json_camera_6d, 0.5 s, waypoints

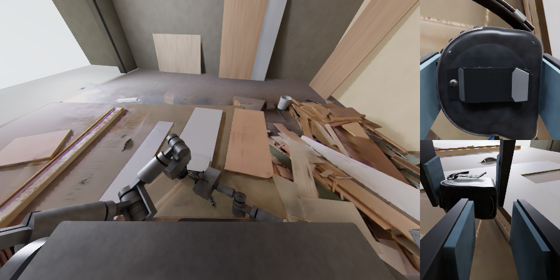R -100 199 671, -84 -20 50, 51 -60 62, 22. L -168 192 683, -6 69 72, 51 -60 62, 54. Base. Camera 740, 1 -71 -71
{"right": {"position": [-0.100, 0.199, 0.671], "rotation": [-0.173, -0.774, -0.610, 0.508, -0.600, 0.618], "gripper": 0.022}, "left": {"position": [-0.168, 0.192, 0.683], "rotation": [-0.861, -0.401, 0.312, 0.505, -0.604, 0.616], "gripper": 0.054}, "base": [0.000, 0.000, 0.000]}

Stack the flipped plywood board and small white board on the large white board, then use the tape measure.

{"right": {"position": [-0.120, 0.192, 0.682], "rotation": [-0.167, -0.777, -0.607, 0.509, -0.595, 0.622], "gripper": 0.001}, "left": {"position": [-0.170, 0.193, 0.683], "rotation": [-0.861, -0.400, 0.313, 0.505, -0.603, 0.618], "gripper": 0.013}, "base": [0.000, 0.000, 0.001]}
